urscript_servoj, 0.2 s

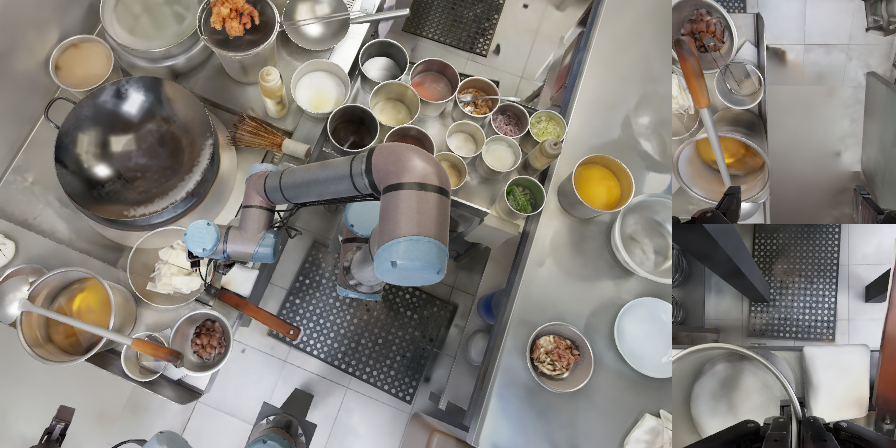R joints 106 -98 136 -126 -94 17, 300 -107 113, 0 -7 -100, 0 100 -7, 5. L joints 71 -125 112 -103 -82 -15, 381 365 443, 47 -1 -88, 1 100 -1, 88. Camera -41 1 1338, 9 -23 -97, -93 -38 0
servoj([1.8459, -1.7171, 2.3709, -2.1997, -1.6366, 0.2881]) # right
rq_move(239) # right
servoj([1.2458, -2.1873, 1.9616, -1.8062, -1.4262, -0.2703]) # left
rq_move(0) # left

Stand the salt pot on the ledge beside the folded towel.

servoj([1.8466, -1.6908, 2.3928, -2.2450, -1.6380, 0.2884]) # right
rq_move(254) # right
